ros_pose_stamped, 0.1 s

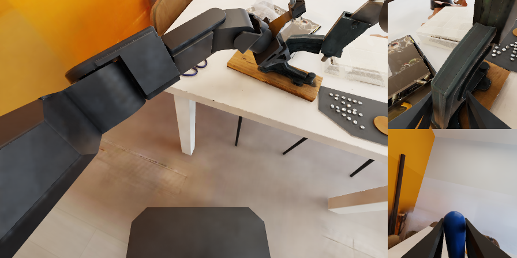R 616 -251 413, 87 -6 49, -21 -95 25, 27. L 636 -224 79, 19 -86 -48, -98 -14 -13, 43. Base. Camera 218 23 383, 50 0 -87, 0 -100 0
right_pose: {position: {x: 0.6162, y: -0.2511, z: 0.4127}, orientation: {x: 0.502, y: 0.055, z: 0.849, w: 0.155}}
right_gripper: {position: 0.0265}
left_pose: {position: {x: 0.6364, y: -0.2242, z: 0.0787}, orientation: {x: 0.628, y: -0.587, z: 0.421, w: 0.290}}
left_gripper: {position: 0.0427}
base: {forward: 0.0000, left: 0.0000, turn_left: 0.000}

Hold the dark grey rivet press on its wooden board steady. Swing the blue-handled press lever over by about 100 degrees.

right_pose: {position: {x: 0.6043, y: -0.2700, z: 0.4182}, orientation: {x: 0.482, y: 0.013, z: 0.866, w: 0.131}}
right_gripper: {position: 0.0241}
left_gripper: {position: 0.0355}
